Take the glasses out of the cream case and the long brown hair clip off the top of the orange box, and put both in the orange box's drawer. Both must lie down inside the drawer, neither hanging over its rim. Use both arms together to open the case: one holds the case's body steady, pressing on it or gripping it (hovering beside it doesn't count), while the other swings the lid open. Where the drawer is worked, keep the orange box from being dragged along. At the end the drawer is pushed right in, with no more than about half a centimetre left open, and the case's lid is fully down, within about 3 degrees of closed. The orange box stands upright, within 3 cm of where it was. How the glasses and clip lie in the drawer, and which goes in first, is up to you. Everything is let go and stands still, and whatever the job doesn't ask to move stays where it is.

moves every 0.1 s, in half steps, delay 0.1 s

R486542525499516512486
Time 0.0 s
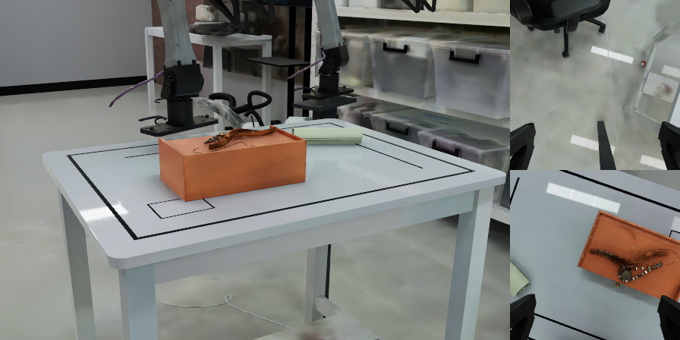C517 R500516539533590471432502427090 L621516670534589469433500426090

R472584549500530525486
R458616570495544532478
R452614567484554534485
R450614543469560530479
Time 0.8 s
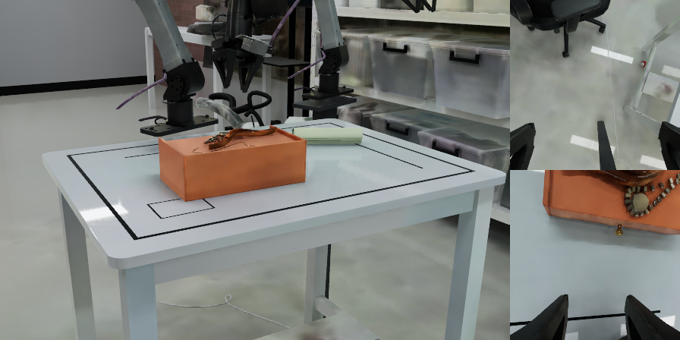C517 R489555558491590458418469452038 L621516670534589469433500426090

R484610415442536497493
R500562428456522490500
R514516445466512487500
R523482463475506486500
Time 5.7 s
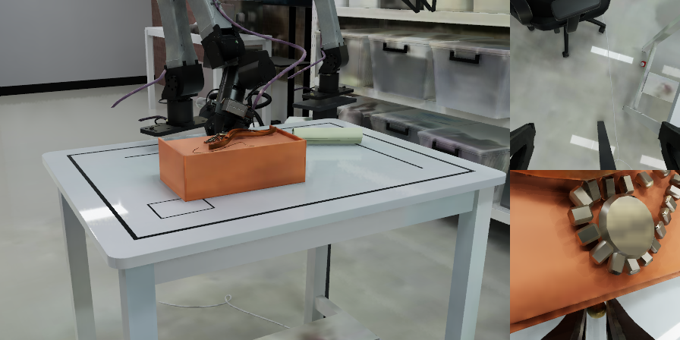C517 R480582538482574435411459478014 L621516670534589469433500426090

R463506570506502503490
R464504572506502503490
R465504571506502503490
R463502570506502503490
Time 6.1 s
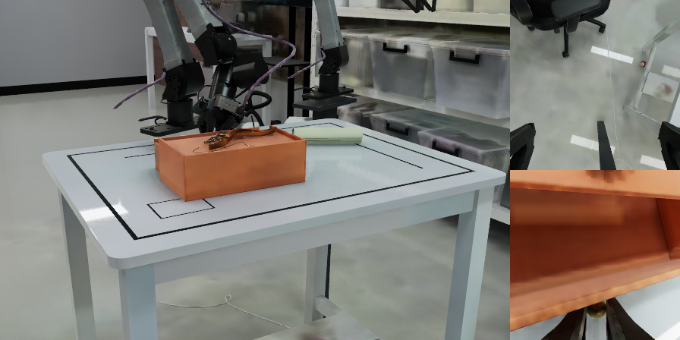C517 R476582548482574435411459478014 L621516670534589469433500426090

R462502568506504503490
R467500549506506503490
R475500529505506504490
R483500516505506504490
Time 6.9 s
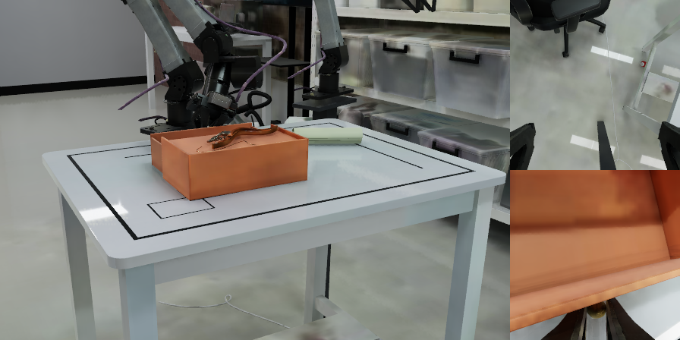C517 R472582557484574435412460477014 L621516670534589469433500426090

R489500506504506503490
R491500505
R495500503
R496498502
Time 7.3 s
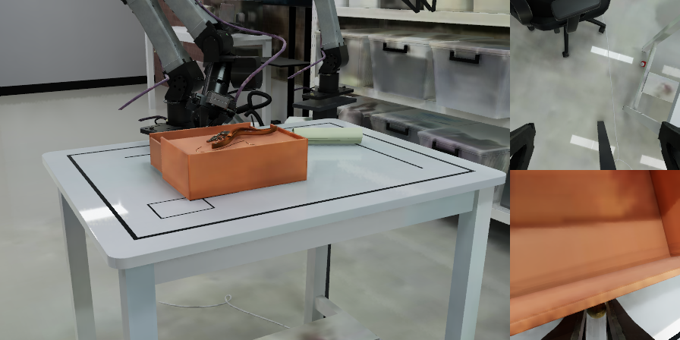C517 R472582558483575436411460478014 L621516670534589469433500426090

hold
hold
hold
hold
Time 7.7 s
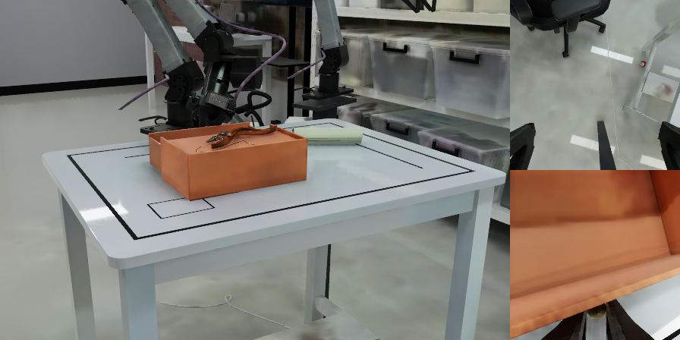C517 R471582558482575437411460479013 L621516670534589469433500426090

R501496497499498503519
R501494497499498503519
R507480505498498501515
R524466510497496495500
R534456516496498493500
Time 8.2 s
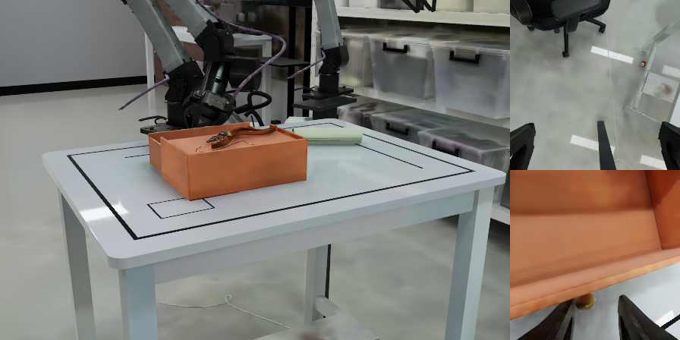C517 R469581559478575438413457478031 L621516670534589469433500426090

R531454520496500493500
R519430515498502496500
R509406509502502499500
R511390494528480523500
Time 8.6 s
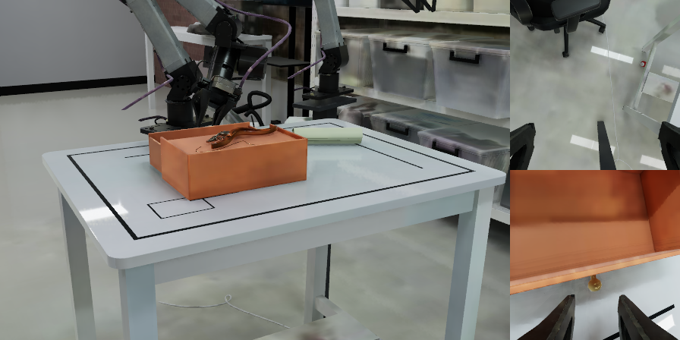C517 R474572562480575437413457476031 L621516670534589469433500426090

R512386484556456545500
R525416457576428557500
R545446440589402557500
R564484425594378540500
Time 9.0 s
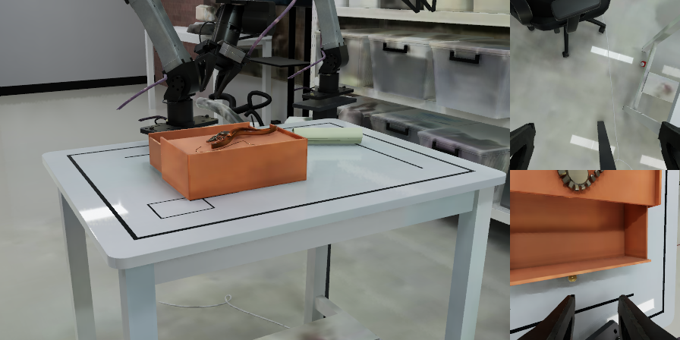C517 R476554558476583450419454464031 L621516670534589469433500426090

R583494410597364521500
R599496393588350496500
R609496382583340476500
R611498377567330460500
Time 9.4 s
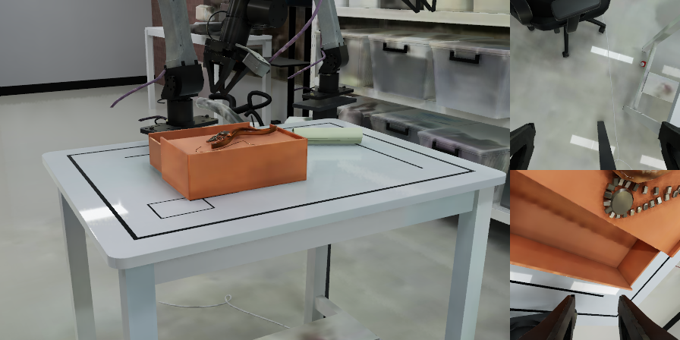C517 R483552546474595483457473414031 L621516670534589469433500426090

R614500373554324444500
R590500406535360447500
R571500437520396457500
R550500471508430468500
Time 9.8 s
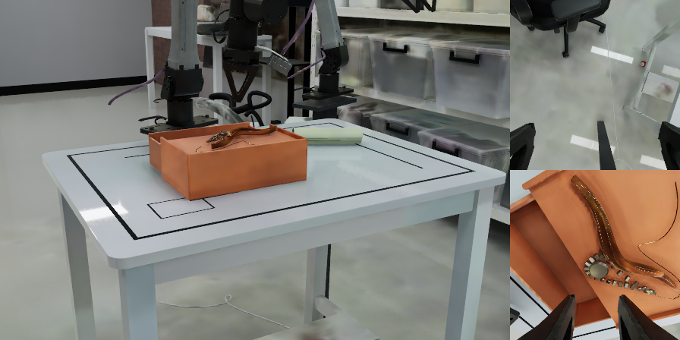C517 R493552530495600501510501401031 L621516670534589469433500426090

R535498493500458479500
R528498494499474485500
R524498489496484488500
R521498489494488489500
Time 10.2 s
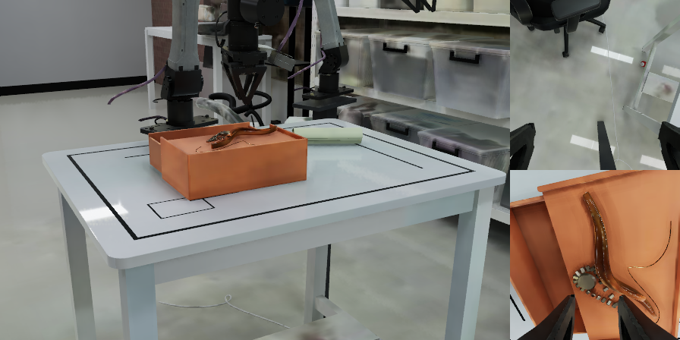C517 R495552529501600505529505405031 L621516670534589469433500426090

R518498488494492489500
R516498487494496492500
R512498489495500496500
R507498492
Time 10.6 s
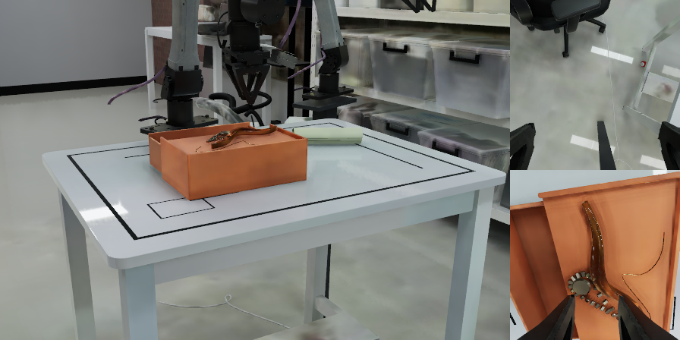C517 R497552529505600504534503406031 L621516670534589469433500426090

R504498495
R499502498
hold
hold
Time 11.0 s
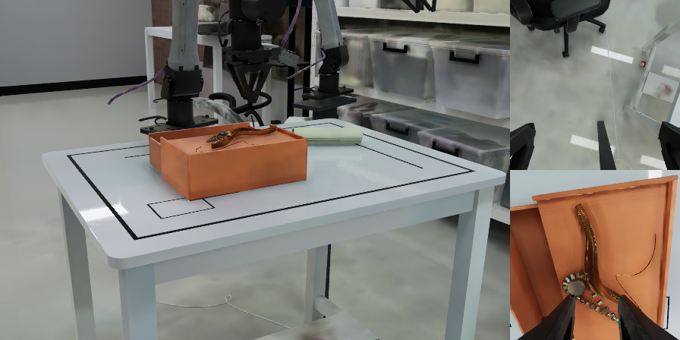C517 R498552528506600503534501406031 L621516670534589469433500426090

hold
hold
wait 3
R499518503
R498536505500498500500
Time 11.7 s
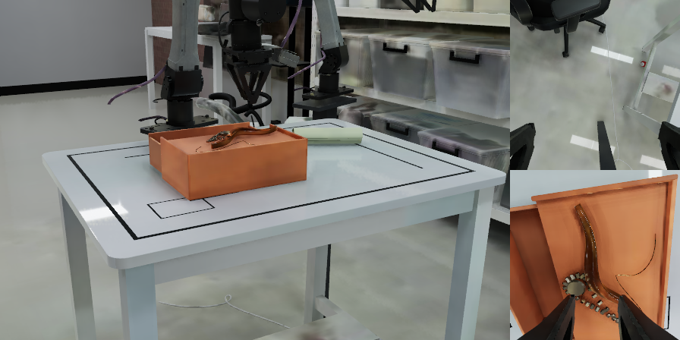C517 R498552528506600503533501406031 L621516670534589469433500426090

R499550507
R500554509
R504546503
R505542502496496497500
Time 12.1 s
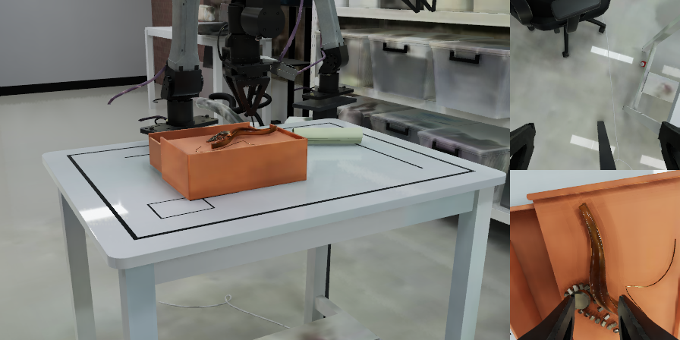C517 R497558529505600505533503406031 L621516670534589469433500426090

R507538501
R507536501
R505534502
R504534503
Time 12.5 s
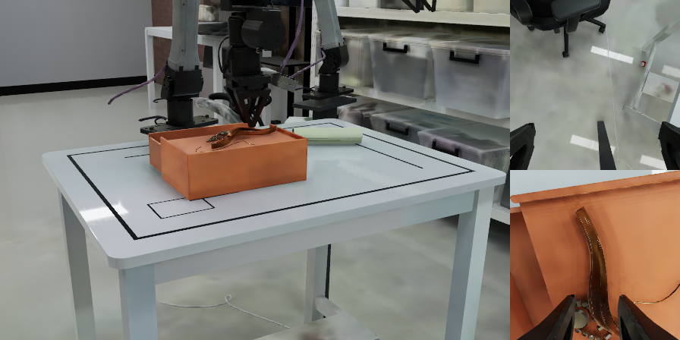C517 R497564530506600504534502406031 L621516670534589469433500426090

R504528503
R504522503
R502514504
R500510504
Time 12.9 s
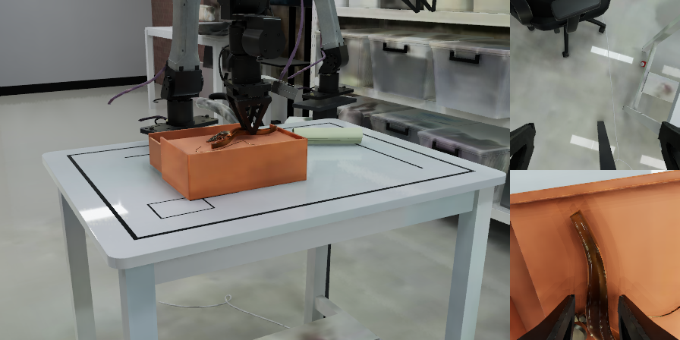C517 R498568529506600503534501406031 L621516670534589469433500426090

R499508507
R499508507
R499508507
R498506505
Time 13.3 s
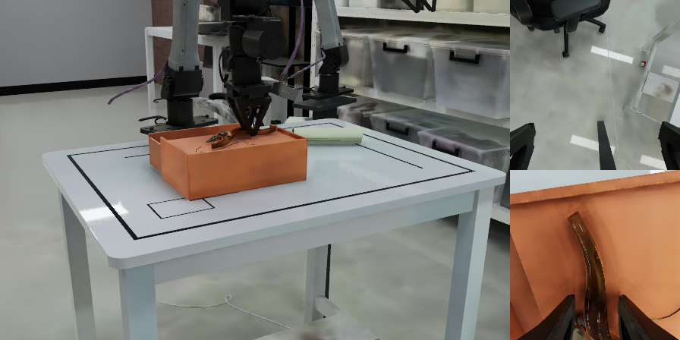C517 R498568530506600503534500406031 L621516670534589469433500426090

R500504504
hold
hold
hold
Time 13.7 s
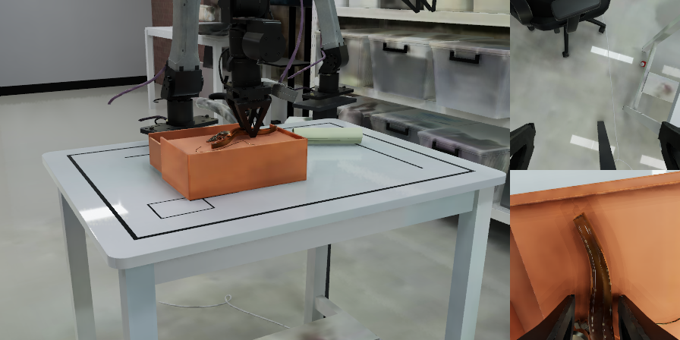C517 R498569530506600503535501406031 L621516670534589469433500426090

hold
R500468500
R500436500
R500402500
R500376500
R495404507
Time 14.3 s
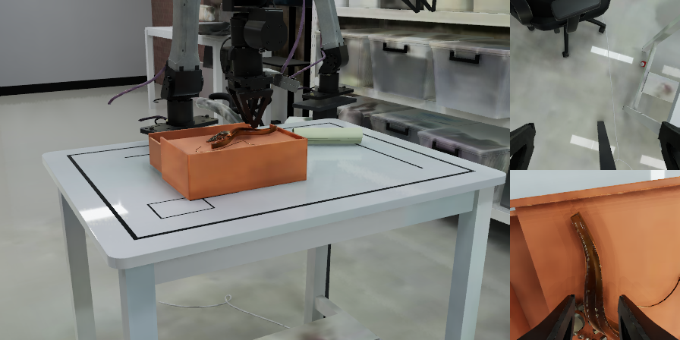C517 R499562528506600503535500406031 L621516670534589469433500426090

R489440517
R487474523506500503500
R491484516
R494484510
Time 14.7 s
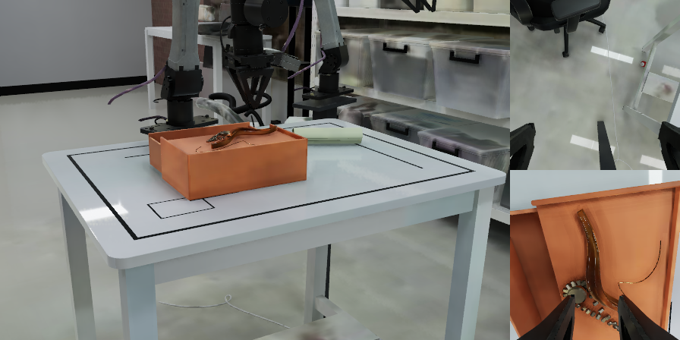C517 R499554529506600503535501406031 L621516670534589469433500426090

R497484506
R499484503
R500484500
R501488497
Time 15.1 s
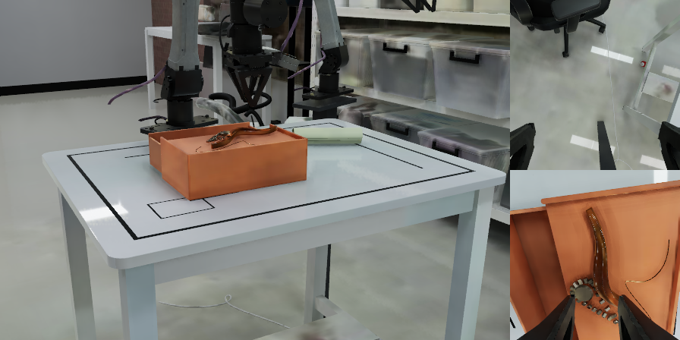C517 R498553530505600505535503406031 L621516670534589469433500426090

R501494497
hold
hold
hold
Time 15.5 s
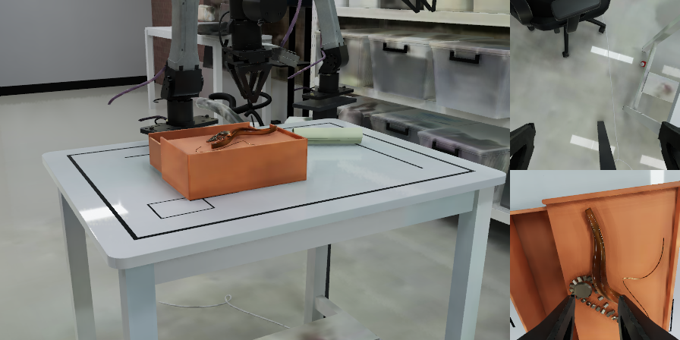C517 R498552530506600504535501406031 L621516670534589469433500426090

R498518496500498500500
R495536496500494500500
R495550496500492500500
R494560497500490500500
R495558491498490501500
R496556488497490499500
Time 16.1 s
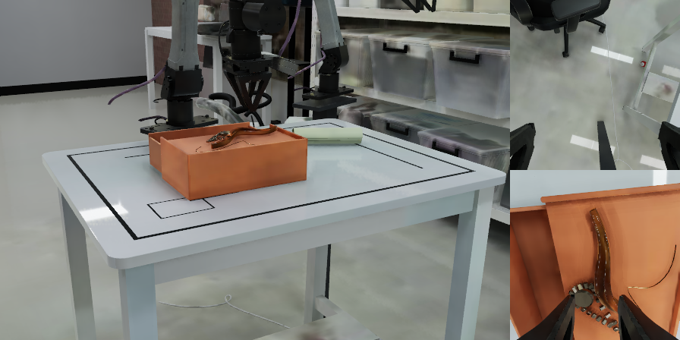C517 R497556531505600504538502407031 L621516670534589469433500426090

R496554488497494499500
R494556489
R493552490
R493550490
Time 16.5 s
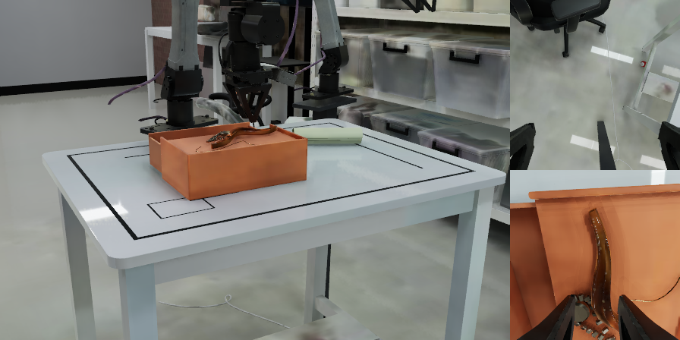C517 R497562530506600503541500409031 L621516670534589469433500426090

R494546492
R493542495
R494534497
R492530498
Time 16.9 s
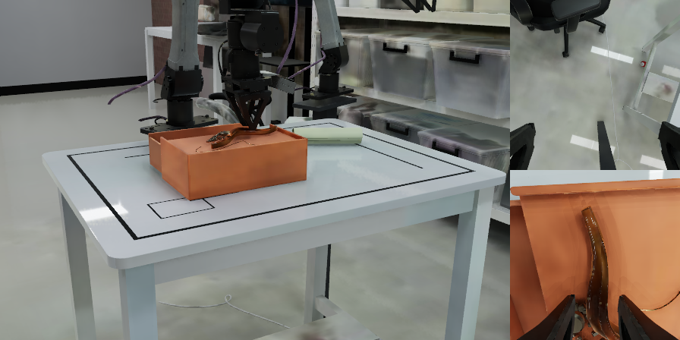C517 R497565529507600502542499409031 L621516670534589469433500426090

R493526499
R491526500505500504500
R490526503505500504500
R490526503506500503500
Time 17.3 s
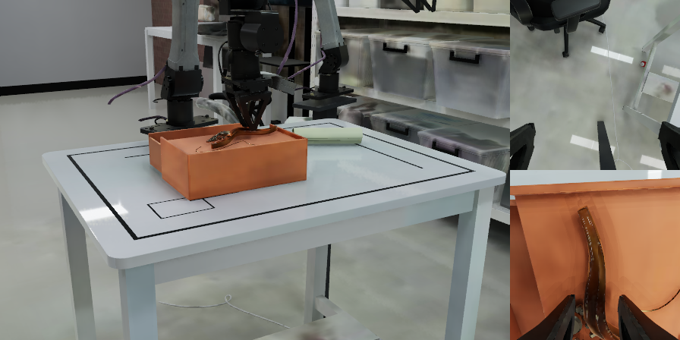C517 R498566529507600501542498409031 L621516670534589469433500426090

R492522502
R496514500
R500504500
R500500500
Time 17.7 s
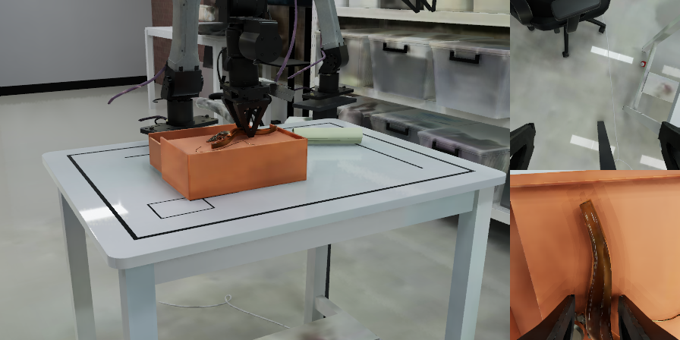C517 R496569529506600504542501409031 L621516670534589469433500426090

hold
hold
R498500501500500500477
R498500501500500500477
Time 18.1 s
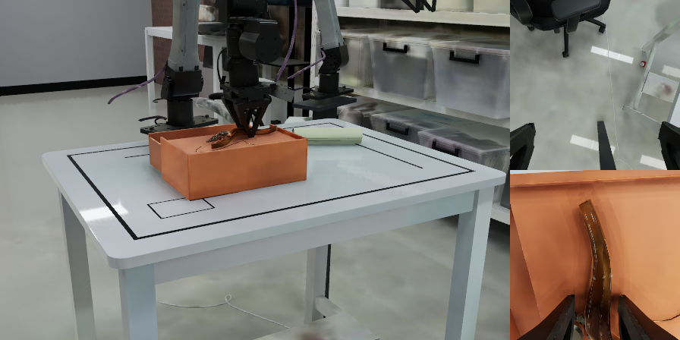C517 R496569529506600504542501409026 L621516670534589469433500426090

R498500501500500500489
R500500500500500500492
R500498500500500500492
R500498500500500500493
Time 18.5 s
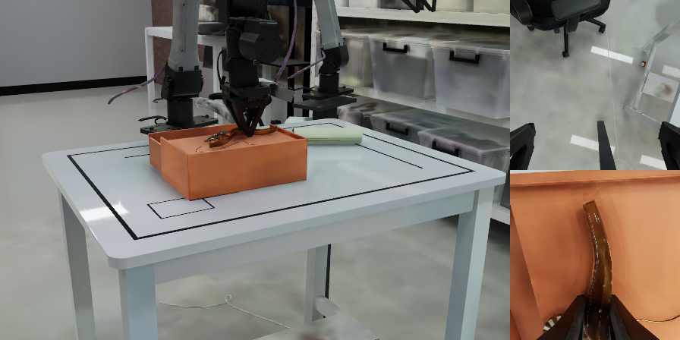C517 R496569529506600504542501409017 L621516670534589469433500426090

hold
hold
R500472500
R500444500
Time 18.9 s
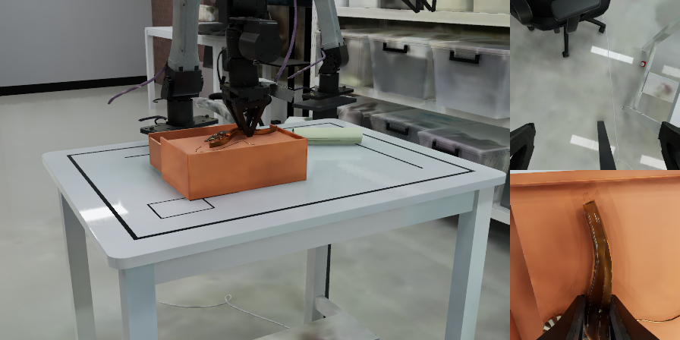C517 R496569529506600504542501409017 L621516670534589469433500426090

R500418500
R502402499
R497424506
R492450511
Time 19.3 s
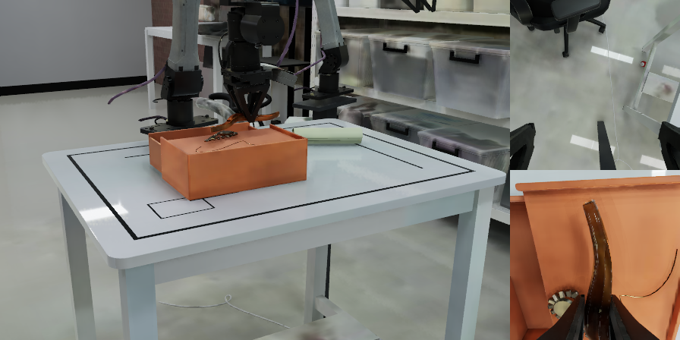C517 R497560528506600503542500409017 L621516670534589469433500426090

R491474514
R495482507
R499482503
R502482499
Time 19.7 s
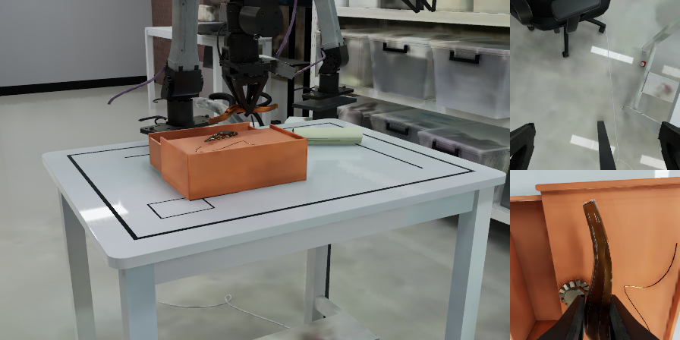C517 R496558529505600505542503409017 L621516670534589469433500426090

R502482499
R503484496
R502490499
hold
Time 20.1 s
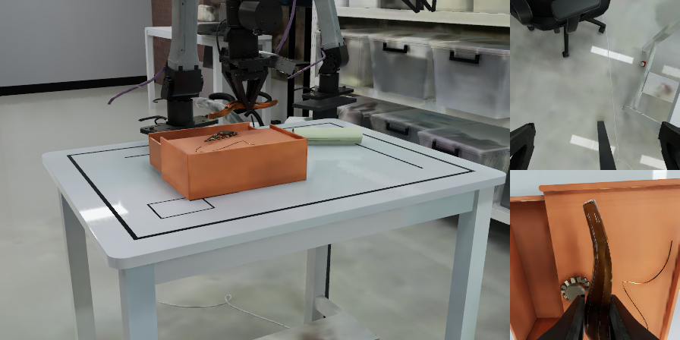C517 R496556529506600504542502409017 L621516670534589469433500426090

hold
hold
R479504529494514497490
R458508557489528492490
R439512580485540490490
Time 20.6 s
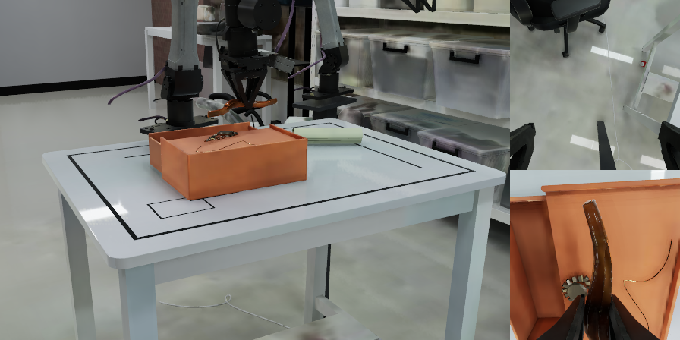C517 R495555532506600503540500408017 L621516670534589469433500426090

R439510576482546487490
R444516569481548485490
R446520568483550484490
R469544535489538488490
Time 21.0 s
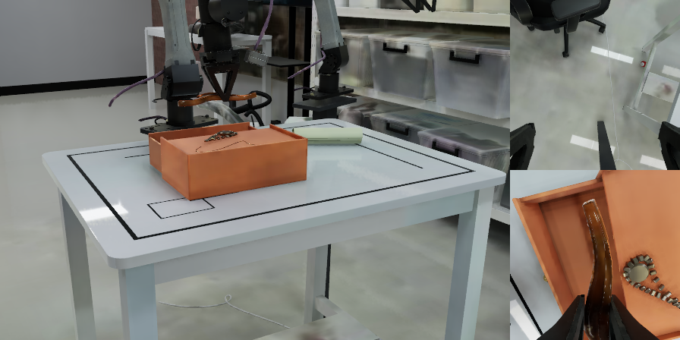C517 R483555547512599492521489403017 L621516670534589469433500426090

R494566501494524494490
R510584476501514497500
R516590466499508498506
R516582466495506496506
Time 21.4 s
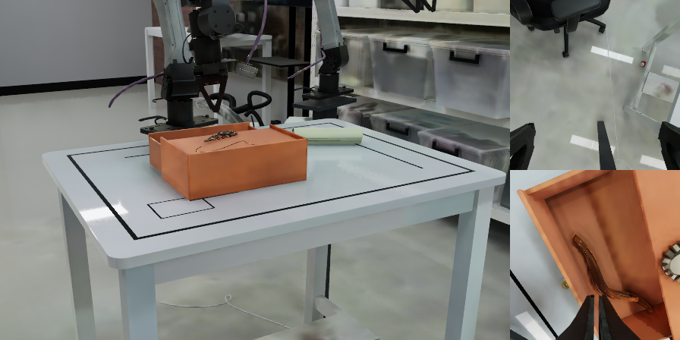C517 R480564552513599490510489401004 L621516670534589469433500426090

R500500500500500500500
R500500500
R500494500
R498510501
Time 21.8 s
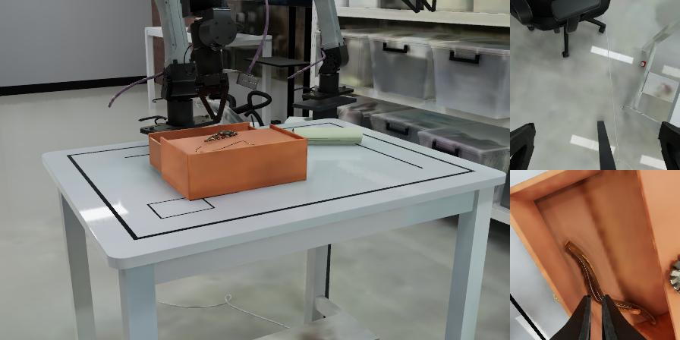C517 R480567551513599489510488401007 L621516670534589469433500426090

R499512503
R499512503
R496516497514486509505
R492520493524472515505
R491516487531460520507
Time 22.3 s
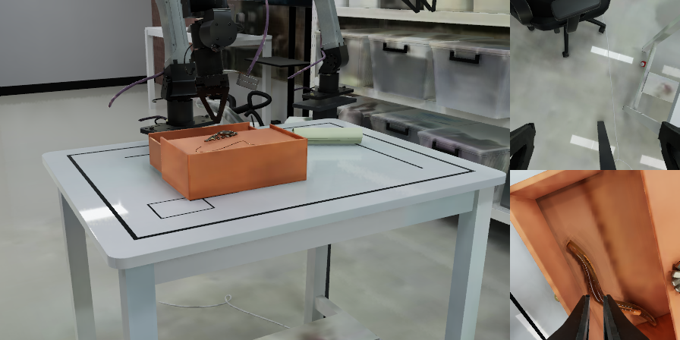C517 R480568551511599493513492401011 L621516670534589469433500426090

R490510485533454519500
R487508489534450521507
R481512494537450523500
R479522507527462520500
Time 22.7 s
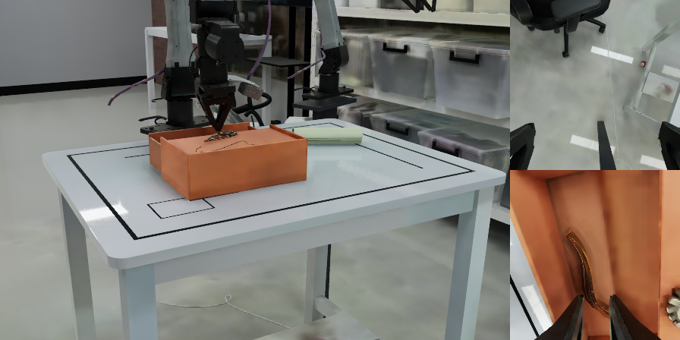C517 R480570547504600509530507405018 L621516670534589469433500426090

R479532516516476514500
R478538523510486510500
R480548522507494510500
R484550517506496506500
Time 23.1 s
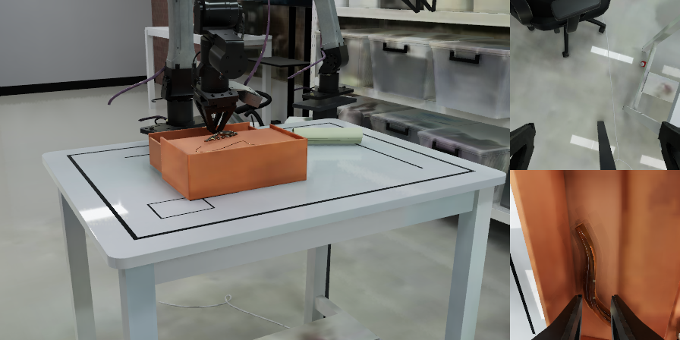C517 R479574547496598519542519411021 L621516670534589469433500426090

R488550511503496505500
R490546507
R492546506
R490542507
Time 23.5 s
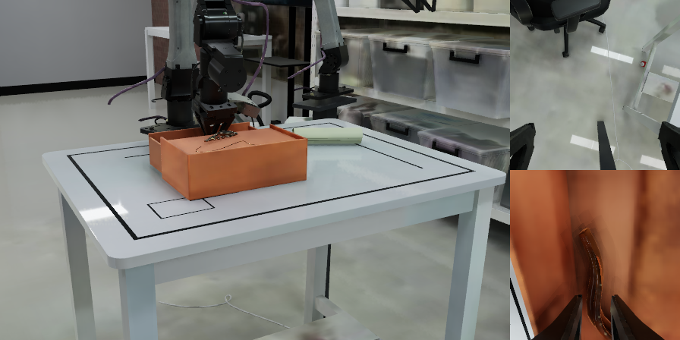C517 R478579549495598520543520412021 L621516670534589469433500426090

R490540507
R490536507
R490534507
R490530510
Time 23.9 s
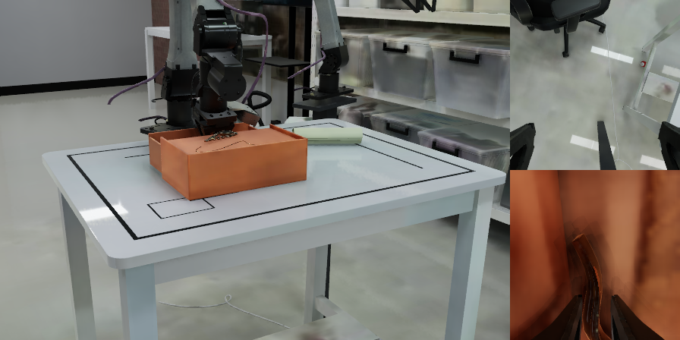C517 R478584549495598520543520412021 L621516670534589469433500426090

R490526510
R490520510
R489518508503500505500
R490516510503500505500
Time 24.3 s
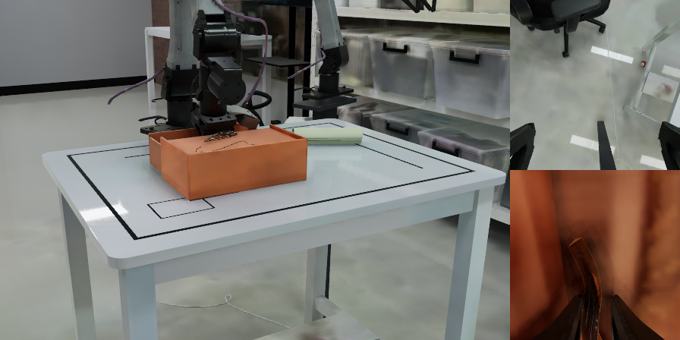C517 R478585549496598519543519412021 L621516670534589469433500426090

R490516510504498507500
R489514513504498507500
R488514511504500507500
R490512512505500504500
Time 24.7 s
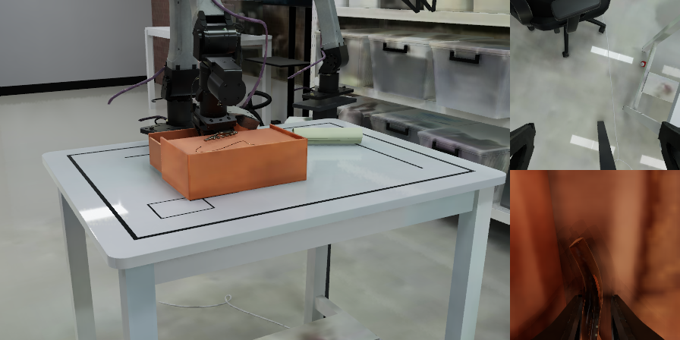C517 R478586549495598518543519412021 L621516670534589469433500426090

R490510512505500504500
R490510512505500504500
R490510512505500504500
R490510512505500504500
R490510512505500504500
R490510512505500504500
R490510512505500504500
R490510512505500504500
R490510512505500504500
R493510508505500504486
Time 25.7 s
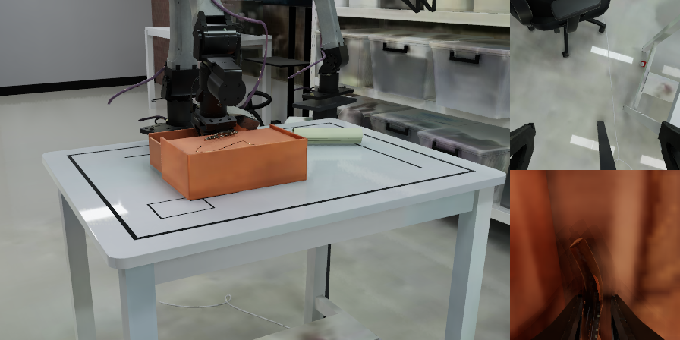C517 R478586549495598518543518412021 L621516670534589469433500426090

R494510506505500504486
R494510506505500504493
R494510506505500504495
R499500503500500500495
